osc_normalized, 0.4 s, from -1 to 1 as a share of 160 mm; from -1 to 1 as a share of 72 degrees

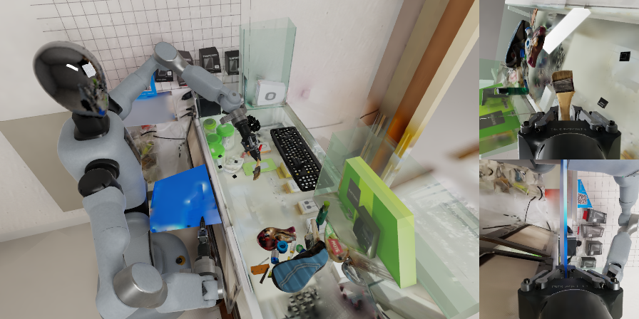R 291 -207 9, 15 99 0, 0 0 100, 4. L 593 -23 96, 22 -76 -62, -33 54 -78, 23. Camera 255 -861 983, 20 68 -70, 96 -28 0

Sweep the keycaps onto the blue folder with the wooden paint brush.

[-0.003, -0.001, -0.062, 0.000, 0.000, 0.000, 1.00, -0.069, 0.302, 0.116, 0.122, -0.307, -0.326, 1.00]
